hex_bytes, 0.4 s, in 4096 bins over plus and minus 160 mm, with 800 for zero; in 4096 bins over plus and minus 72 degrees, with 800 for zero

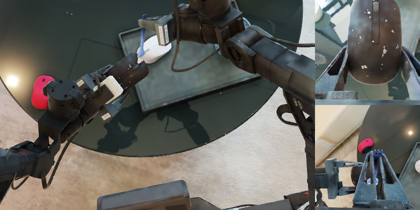R -25 767 352, -83 47 30, 54 58 61, 6. L -92 873 260, 55 49 67, 60 32 -73, 62. Camera 1081, 0 97 23, 100 0 0

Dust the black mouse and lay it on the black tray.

89474C97380C840803FFF8008077FD7F77FE30CCAE
